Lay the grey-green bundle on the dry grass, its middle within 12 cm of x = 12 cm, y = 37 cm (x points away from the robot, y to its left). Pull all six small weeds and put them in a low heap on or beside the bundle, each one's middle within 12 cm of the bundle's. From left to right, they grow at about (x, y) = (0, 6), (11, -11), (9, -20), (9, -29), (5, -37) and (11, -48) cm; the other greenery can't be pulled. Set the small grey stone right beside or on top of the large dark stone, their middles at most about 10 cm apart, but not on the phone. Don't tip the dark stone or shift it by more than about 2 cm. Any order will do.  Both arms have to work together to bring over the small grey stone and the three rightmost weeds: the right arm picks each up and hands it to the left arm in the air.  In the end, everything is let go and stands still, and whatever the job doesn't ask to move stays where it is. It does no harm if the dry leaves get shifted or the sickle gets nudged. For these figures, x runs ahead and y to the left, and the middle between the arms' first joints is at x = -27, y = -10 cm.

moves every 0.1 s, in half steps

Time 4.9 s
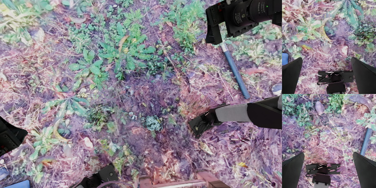C580 R561617323479589540590501544087 L403615240478588542588499547087

L515506501
L529512504498498499500
L552516505498494499500
L567512506502490501500
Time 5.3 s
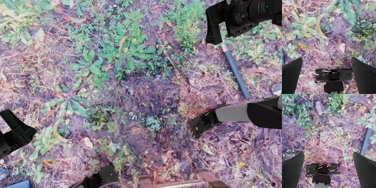C580 R561617323479589540590501544087 L409620242482591538589499545087

L575512504504484500500
L574516501503478499500
L572518502501474498500
L570520506501472498500
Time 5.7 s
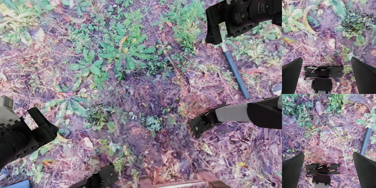C580 R561617323479589540590501544087 L423624243482592535588499548087

L567520506502470496500
L567520506502470496500
L567518506502468496500
L569518507500468496500
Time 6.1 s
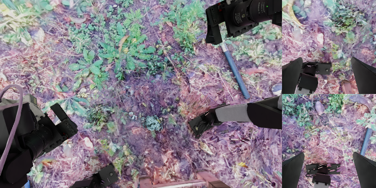C580 R561617323479589540590501544087 L436629244481593531584499555087

L570522506498466495500
L570528506497466494500
L570532508495464493500
L569532510495464493500
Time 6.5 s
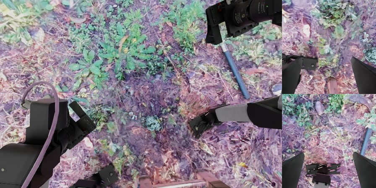C580 R561617323479589540590501544087 L449633245482595525577498564087

L569532510495466493500
L570532508492466494500
L573532508492466494500
L574532510495466493500
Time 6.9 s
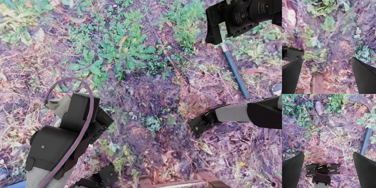C580 R561617323479589540590501544087 L462639246483597517569499573087

L575530513495468493500
L577528514496468491500
L580528516496470491500
L585522516498470487500
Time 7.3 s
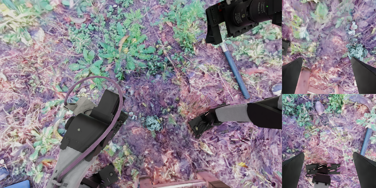C580 R561617323479589540590501544087 L473646246482598509560503580087

L587518520500470487500
L590518523501470485500
L590520523500472487500
L591522521499472486500
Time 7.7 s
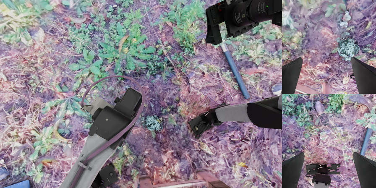C580 R561617323479589540590501544087 L484651247485599505552504585087

L589524521500474487500
L589524521500474487500
L587526520499480488500
L587530520500484491500
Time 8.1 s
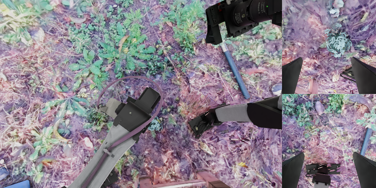C580 R561617323479589540590501544087 L498659249488599501543505590087

L562518515502488492500
L550520513504492493500
L544522515506492494500
L542530511502496496500
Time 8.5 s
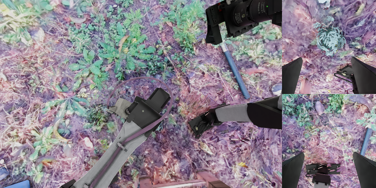C580 R561617323479589540590501544087 L506664251490599502540503591087

L529524504
L519522503
L513520505
L509526500
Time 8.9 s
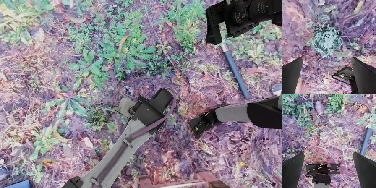C580 R561617323479589540590501544087 L508667252491600502540502592087

L505528496
L505526496
L505526496
L505526496
